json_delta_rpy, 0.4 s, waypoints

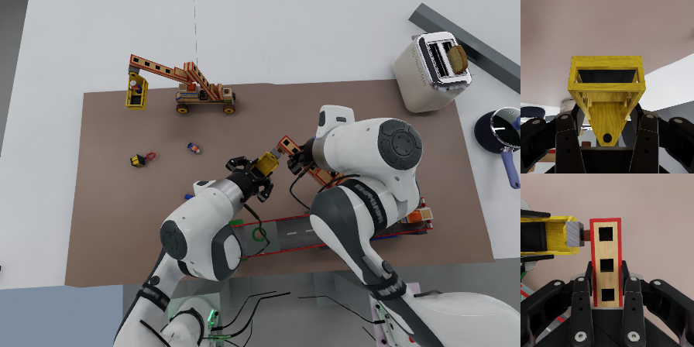R 520 24 310, 27 24 -93, 66 -75 0, 32. L 496 119 265, 53 -50 -68, 73 67 8, 52. Camera 324 140 934, 23 -2 -97, -5 -100 1

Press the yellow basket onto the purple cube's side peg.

{"right": {"position": {"x": -0.2, "y": 0.0, "z": -0.3}, "grip": 0.00}, "left": {"position": {"x": 3.6, "y": -5.7, "z": -0.9}, "rotation": {"roll": 0.1, "pitch": -0.1, "yaw": 0.0}, "grip": 0.14}}
